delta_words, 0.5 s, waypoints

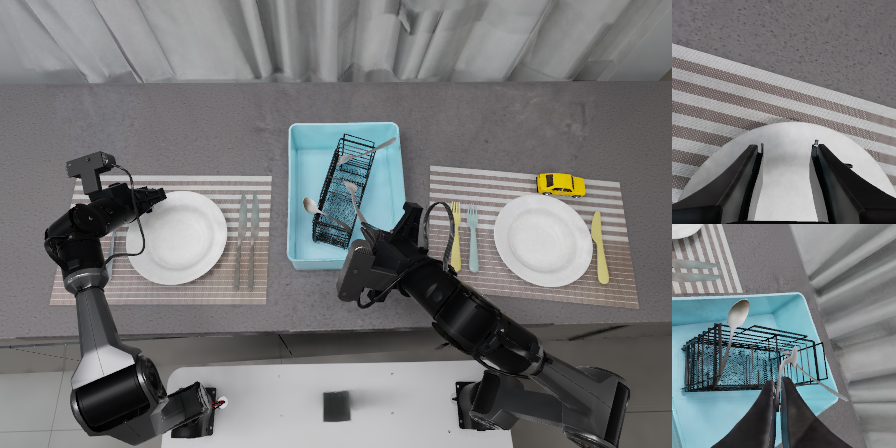R 66 662 254, -43 54 72, 29 -67 68, 2. L -362 842 388, 10 79 61, 95 -26 18, 26. Camera 958, 2 93 37, 100 -2 0

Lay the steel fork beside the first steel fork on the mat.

R left 15 up 7 away 42 tipnear 7 cw 17 tipleft 34 close 2 L right 158 up 62 away 18 tipnear 5 ccw 16 tipright 26 open 7
